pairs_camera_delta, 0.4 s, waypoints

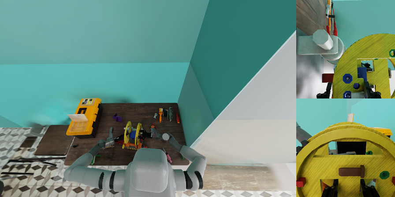R -95 337 1063, -99 -12 7, 14 -76 63, 38. L -201 371 1123, 93 -30 23, -2 -64 -76, 59. Camera 1192, -1 -64 -77

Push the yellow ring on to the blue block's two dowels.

R: position x=+0 y=+0 z=+0 grip=-38 | L: position x=+3 y=+1 z=+0 rotation rx=-0.1 ry=-0.3 rz=+0.0 grip=-42
